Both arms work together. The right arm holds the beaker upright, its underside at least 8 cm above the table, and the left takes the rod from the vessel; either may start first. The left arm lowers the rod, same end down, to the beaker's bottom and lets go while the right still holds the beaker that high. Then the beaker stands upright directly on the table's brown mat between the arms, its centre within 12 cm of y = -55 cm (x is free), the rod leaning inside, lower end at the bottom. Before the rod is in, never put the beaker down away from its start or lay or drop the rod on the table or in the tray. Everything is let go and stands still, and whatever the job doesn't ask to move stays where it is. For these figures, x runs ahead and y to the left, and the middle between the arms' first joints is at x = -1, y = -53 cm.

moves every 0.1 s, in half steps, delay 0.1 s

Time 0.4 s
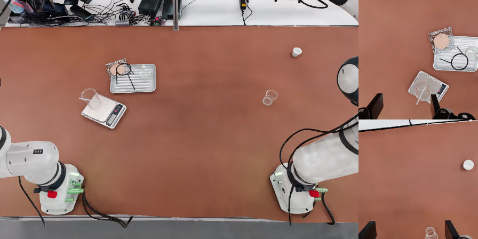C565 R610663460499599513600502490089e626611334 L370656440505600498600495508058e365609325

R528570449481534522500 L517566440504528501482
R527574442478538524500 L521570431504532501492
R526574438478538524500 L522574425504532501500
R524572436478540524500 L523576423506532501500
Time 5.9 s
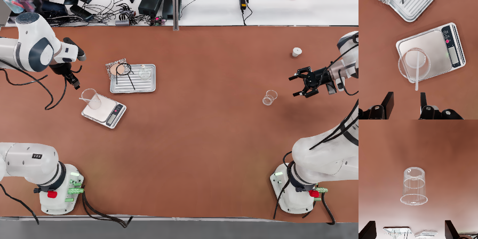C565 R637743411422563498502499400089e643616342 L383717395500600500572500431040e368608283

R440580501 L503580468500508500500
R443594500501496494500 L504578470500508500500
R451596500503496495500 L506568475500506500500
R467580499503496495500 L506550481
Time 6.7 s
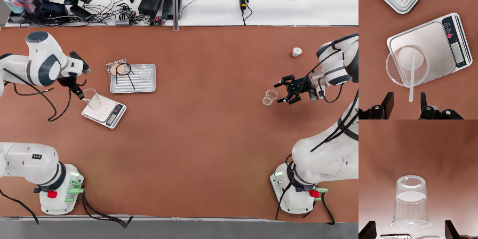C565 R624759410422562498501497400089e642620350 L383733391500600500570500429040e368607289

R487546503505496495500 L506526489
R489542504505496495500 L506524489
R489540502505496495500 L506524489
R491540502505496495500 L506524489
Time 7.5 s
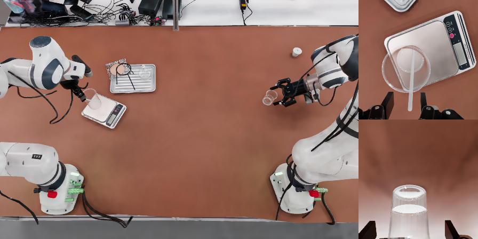C565 R621764410422562498501498400089e642623354 L383738391500600500570499429040e368606293

R495526503503496495500 L506510489
R498526502503496495500 L506508489
R499524504503496495500 L506506489
R499522504505496495500 L506506489
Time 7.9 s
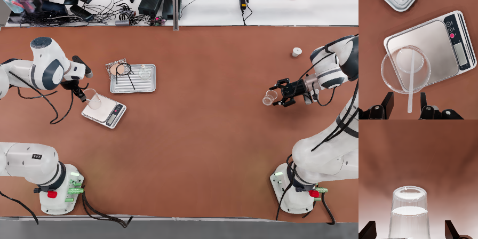C565 R621765410422562498501498400089e641623354 L383739391500600500570499429040e368606294

R499522504505496495500 L506506489
R499520504503496495500 L505504489
R498514502 L502502490
R500508502 L499500494
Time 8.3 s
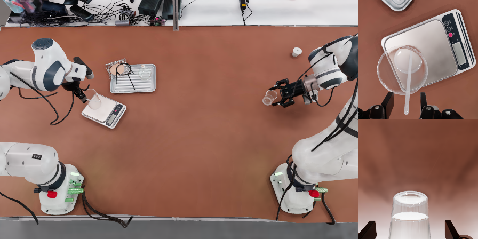C565 R621767410423564498502499400089e641624355 L383740390500600500569500428040e368606294

L498496498
R503498503 L498496498
R503496503 L498494500
R502496500 L498496498
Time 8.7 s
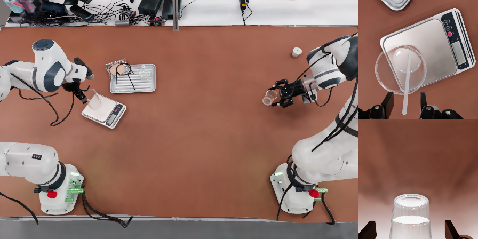C565 R620768411424565497503499400089e641624355 L383740390500600500569500428040e368606294

hold
hold
hold
hold
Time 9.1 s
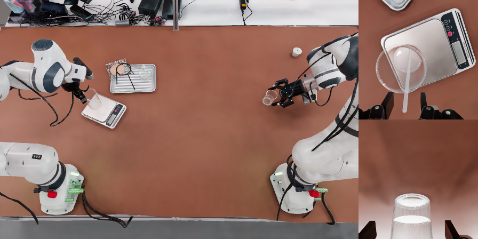C565 R620768411424565497503500400089e641624355 L383739390500600500569500428040e368606293

hold
hold
R500498498500500502460 L502500500498500500460
R500498498500500502460 L502500500498500500460
R500498498500500502460 L502500500498500500463
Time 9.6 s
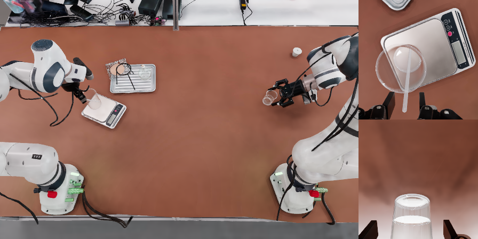C565 R621768411424565498503500400075e641624355 L383739390500600500569500428027e368606293

R498498498500500502460 L502500500498500500473
R498498498500500502460 L502500500498500500482
R497498497500500502460 L502500500498500500492
R497498497500500502460 L502500500498500500495
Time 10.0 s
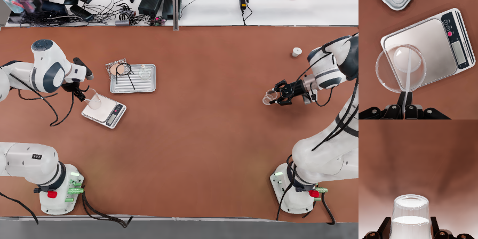C565 R621768411424565498503500400055e641624355 L383739390500600500569500428005e368606293

R497498497500500502460 L500500500498500500495
L500500500498500500495
hold
hold
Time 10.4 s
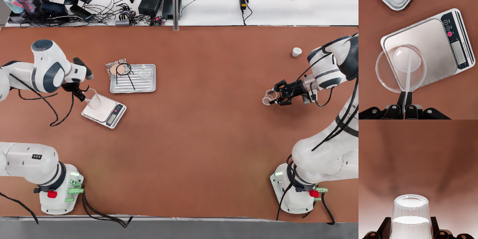C565 R621768411423564497503499400055e641624355 L383739390500600500569500428005e368606293

hold
hold
R500496500 L500498502
R500494500 L500494502
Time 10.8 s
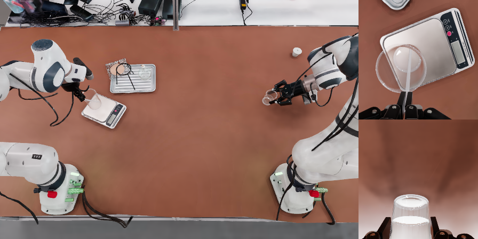C565 R621768411423564497503499400055e641624355 L383739390500600500569500428005e368606293

R498484502 L496484499
R496474501 L494476499
R489458502 L491458496
R484442501 L489442494
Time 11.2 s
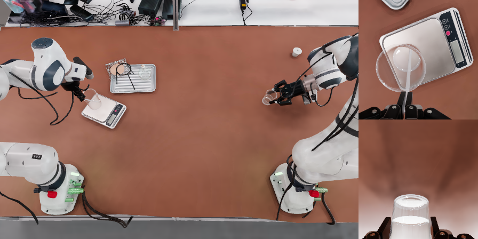C565 R620767411423563498503500400055e641623354 L383738389500600498569499428005e368606291

R474426498 L486422491
R464414494 L484410488
R451410489 L483400486506502499495
R441412487497498493490 L483394486506502499495
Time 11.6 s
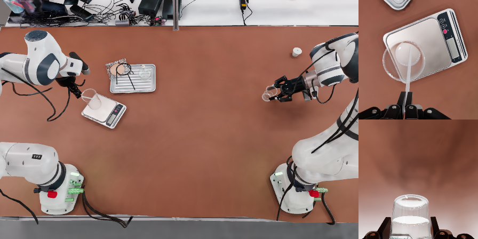C565 R616757412422562499502501400055e639619348 L382727389500600497569498428005e367608284

R432424483497498493490 L487396485
R426436482495498493490 L490398488
R420454481495498493490 L503410488504498501495
R415468486497500493490 L514422493504496501495
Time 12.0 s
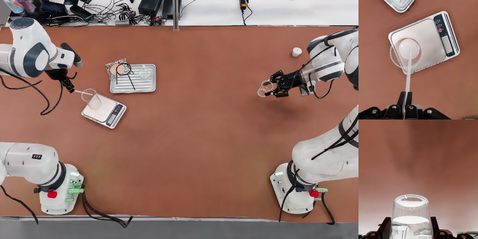C565 R607748412421561498504501400055e636614341 L381714387500600498569499427005e367610276

R410482491498502491490 L534440495502492500495
R407490494498504491490 L551454499502488502495
R405494494498504491490 L569468501501484504495
R405496496500504492490 L583478504501482506495
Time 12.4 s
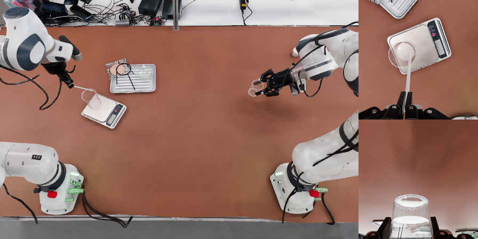C565 R591745410421562496505500400055e631612337 L388704386501600499570498429005e366611272

R407494496500504492490 L590486507499482506495
R407494496500504492490 L594490512499480504495
R409492497499504494490 L593492514497480503495
R408492498499506494490 L593492516497480503495
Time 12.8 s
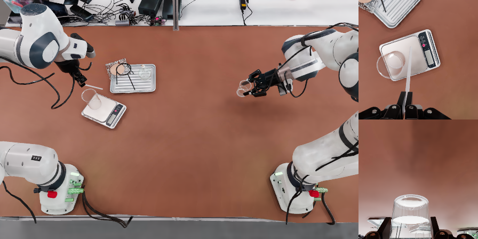C565 R578745409422562496505500400055e628612336 L400702386500600499574499432005e368610274

R408492498499506494490 L595492516497480503495
R406494498500504492490 L597492517497478503495
R406492498500504492490 L597492517499478504495
R405492502501504494490 L597492517499478504495
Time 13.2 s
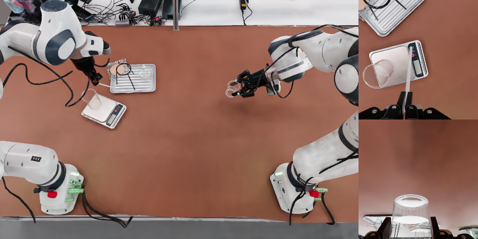C565 R564744408422562496505499400055e624612335 L415700387500600497578498438005e370609280

R403490505501504494490 L597490517497478503495
R404492508501504494490 L597490517497480503495
R402494509499504494490 L596490519497480503495
R399498511499504494490 L598492519497480503495
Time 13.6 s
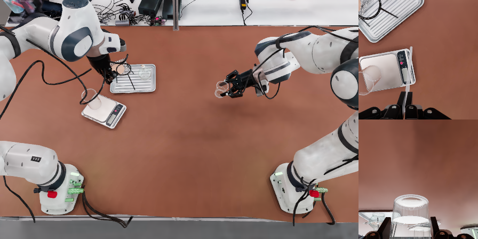C565 R550743407422562496505500400054e620612334 L430699387499600496583498444005e372607288

R399502513499504496490 L598492521499478504495
R397504512499506496490 L598492521499478506495
R397506512499506496490 L595492525499480506495
R397506512499504496490 L593490526501480506495
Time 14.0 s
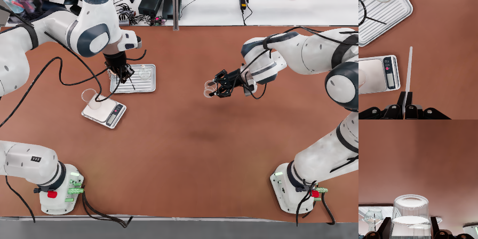C565 R533742406422562496505500400054e615613336 L447697387500600494587497451005e376607298

R395506512499504496490 L594490529501480506495
R395504514499504496490 L594492529501480506495
R393504514499506496490 L596492527501480506495
R393504514499506496490 L598492528501480506495
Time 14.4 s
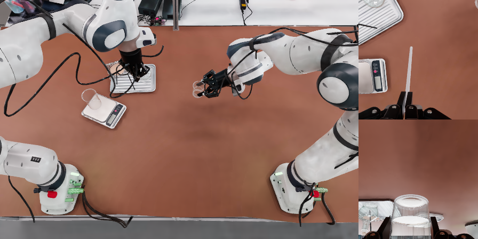C565 R521741406422563496505500400054e611615338 L459696388499600493590498456005e378607307

R395504512499506496490 L600494528501482504495
R401504513499506496490 L602496528501482504495
R413504514499506496490 L602502528501484504495
R429504515501506496490 L598506529502486502495
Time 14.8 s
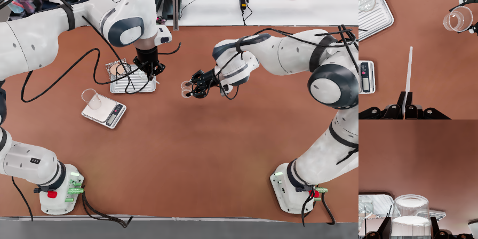C565 R506741405423563496505500400054e606618341 L475695389498600492593499463005e383610321

R450504516501506496490 L576506527502488502495
R464504515 L564508526502490500495
R475504513 L556506524504490501495
R479502512 L550504523504492501495
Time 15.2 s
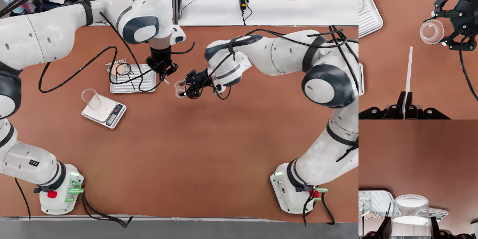C565 R501741406423563496505500400054e604620343 L484696390498599490594498465005e387614330

R479502510 L542502521505492503495
R482500508 L537504520505494503495
R484502507 L533504519506494501495
R486502507 L528504520506494501495
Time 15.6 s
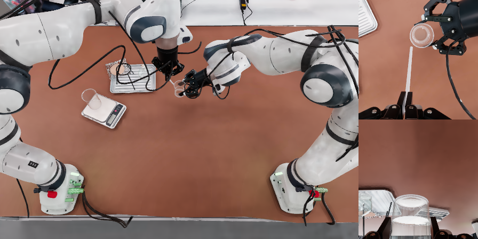C565 R500741406423563496505500400054e603620343 L489697390498599489594499466005e390617334

R486502507 L526502520506494501495
R486502507 L522500519508494502495
R487500503 L522500519508494502495
R491500502 L520500519508494502495
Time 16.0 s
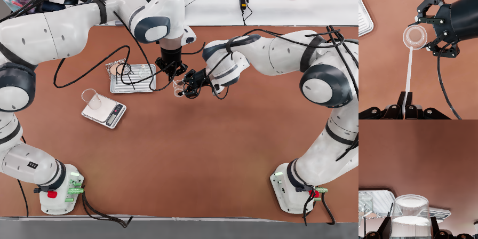C565 R499742407423564497503500400054e603621343 L492698390498599489594499466005e392619337

L516500520508494502495
L512500519506494501495
R503502503 L508498520506494501495
R504500501 L506498520508494502495
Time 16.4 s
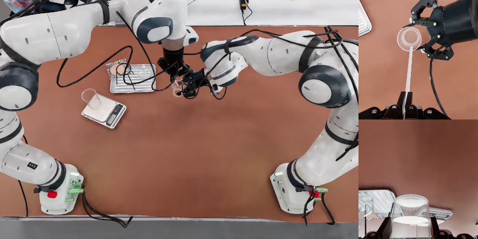C565 R497742407424565498502500400054e602621343 L494699390497599489594499466005e393620338

L506496520508494502495
L504496519508494502495
L505496513506494499495
L504498509
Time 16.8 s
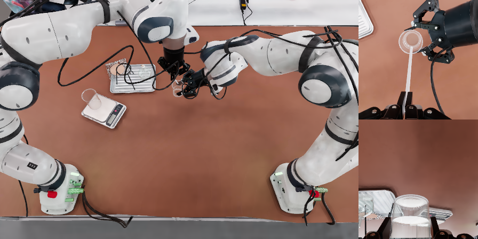C565 R498742407424565498502500400054e602621343 L494698392497600491595500468005e393620338

L503500505
L503502503
L504502501
L504502501
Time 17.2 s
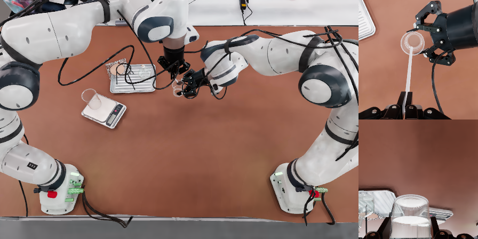C565 R498742407424565498502500400054e602621343 L494698393497600492595500469005e393620338

L504502501
L504502501
hold
hold
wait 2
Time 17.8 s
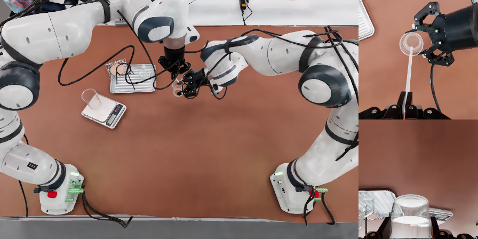C565 R498742407424565498503500400054e602621343 L495698393498600492595500469005e393620338

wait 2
L496506499
L496512501
L497528503
L496542507
L495558511
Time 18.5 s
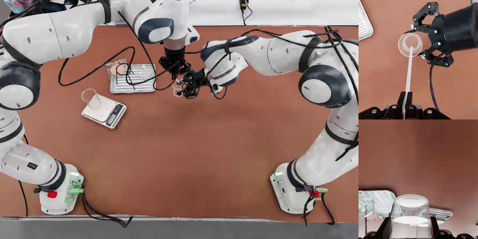C565 R498742407424565498503500400054e602621343 L496700393498600492595499468005e393621339

L497568516
L496572518
L496566518
L495552513
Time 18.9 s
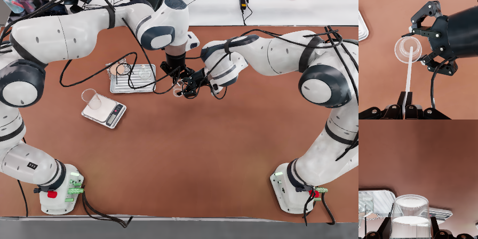C565 R498742407424565498503500400054e602621343 L496709394498600492595499468005e394622341

L495542513
L494532511
L494528511
L494524509
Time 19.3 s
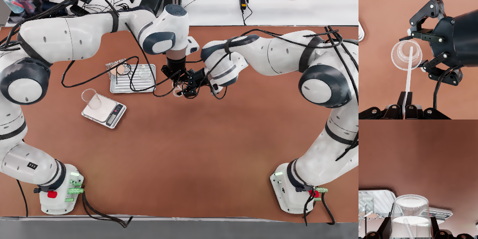C565 R498742407424564498503500400054e602621343 L497716396498600491595499468005e395624344

L494524509
L494522509
L494522509
L492516507
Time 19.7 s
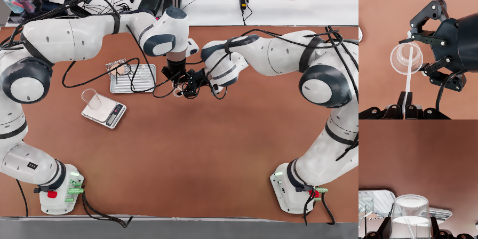C565 R498742407424565498503500400054e602621343 L497719396499600491595499468005e395625345

L492514507
L493512505
L493508505
L493506505
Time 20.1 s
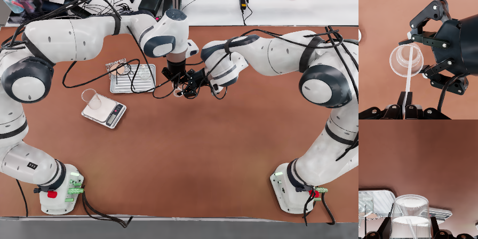C565 R498742407424565498503500400054e602621343 L497721397499600491595498468005e395626346

L493506505
L493504505
L493504503
L496500501
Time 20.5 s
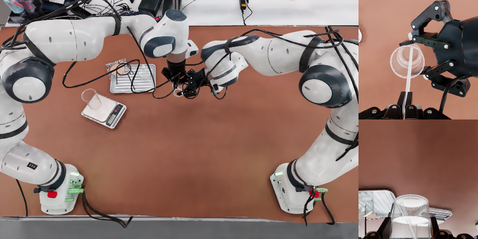C565 R498742407424565498503500400054e602621343 L497721397498600491595499469005e396626346

L496498501
L496496501
L496496501
L496496501
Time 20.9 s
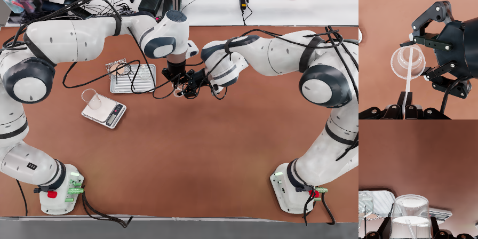C565 R498742407424565498503500400054e602621343 L497722397498600492595499469005e396626345

L496496499
L497498497
L497498497
hold
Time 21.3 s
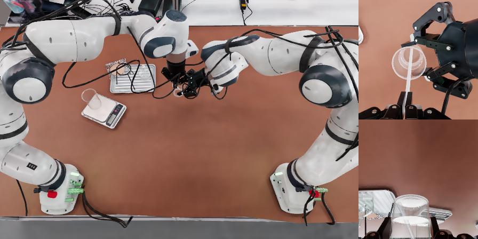C565 R498741407424565498503500400054e602621343 L496721397498600492595500469005e396625345

hold
hold
hold
hold
L502500500500500500535
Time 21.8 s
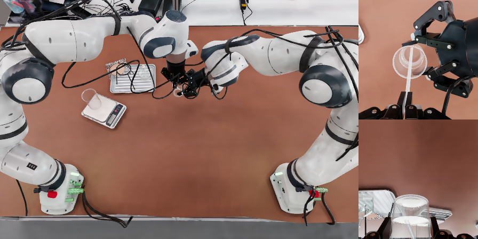C565 R498741407424565498503500400054e602621343 L496721397497600492595500469005e396625345

L502500500500500500535
L502500500500500500532
L502500500500500500523
L502500500500500500515
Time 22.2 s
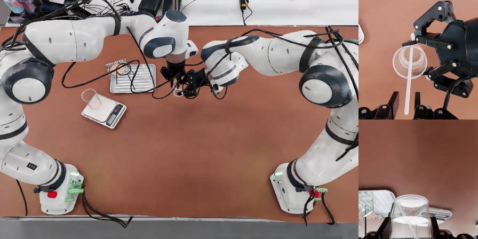C565 R498741407424565498503500400054e602621343 L496721397497600492595500469035e396625345

L502500500500500500506
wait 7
L502494500
L502486500
R500504502 L500468500
R500506502 L500450500
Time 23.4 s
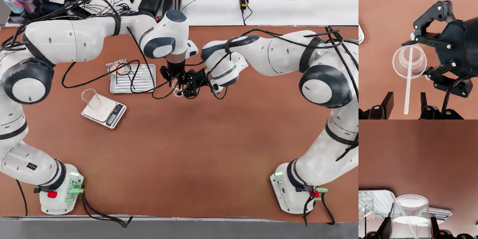C565 R498741407424565498503500400054e602621343 L496721397498600493595500469041e396625344

R500522502 L490430498
R500536502 L479418493
R500562502 L463416490495502503500
R497582503 L450418487492502500500
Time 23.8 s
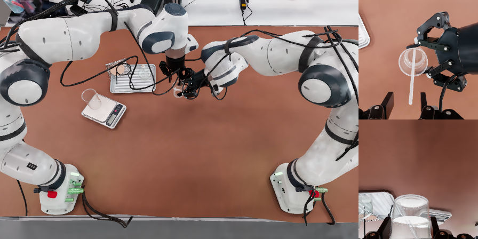C565 R498745406424565497503499400054e601622345 L495711399498600496595501470041e394622341

R496592509 L439426487492504500500
R494590511 L437438486490504500500
R493578515 L440452483492506500500
R492564517 L447466478492506500500
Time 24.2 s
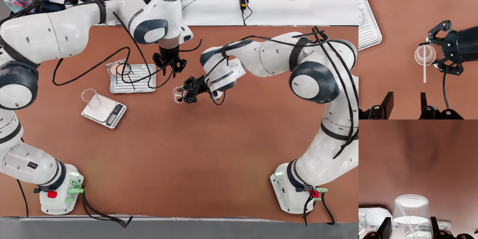C565 R499755405424565496504498400054e599627350 L489702400498600496596501471041e391619338

R492550517 L454474476492506500500
R495542515 L460480475492506500500
R495534513 L464482476492506500500
R497528512 L470486477492506500500
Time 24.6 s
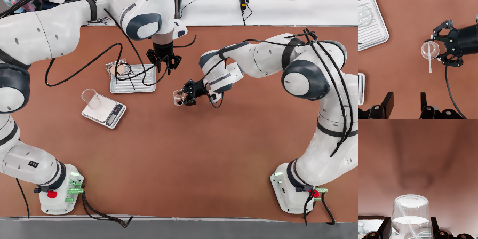C565 R498763405423564495504498400054e597631354 L484697400498600496596501471041e388616334

R498526510 L472490478492506500500
R498526510 L474490478492508500500
R500528510 L476490478492508500500
R500524510 L478492479492506500500
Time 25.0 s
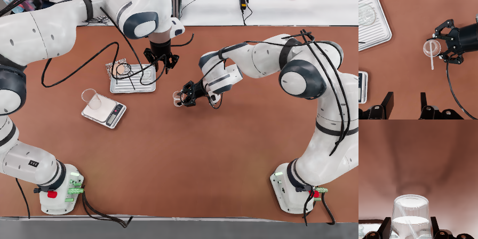C565 R498765406423564496504498400054e596633355 L482696399498600496596501471041e387615332

R500522508 L482496478492506500500
R500518508 L484498478492506500500
R500514508 L486500479490506500500
R500512508 L488500481490506500500
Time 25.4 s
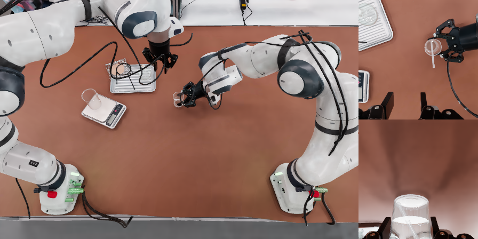C565 R498767406423564496504498400054e596634356 L481695399498600496596501471041e387614331

R500512508 L488498481492506500500
R500510508 L491498486494506501500
R501510506 L494498490
R499508504 L497498493
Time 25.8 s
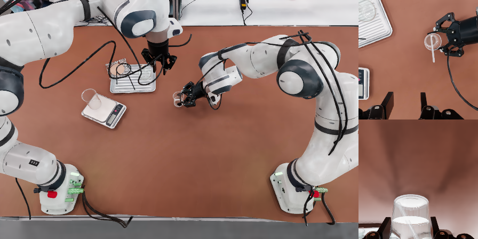C565 R498767407423564497503499400054e596635357 L480695397497600493595500469041e386614331

R498506500
R498504500
R498504498
R498504498
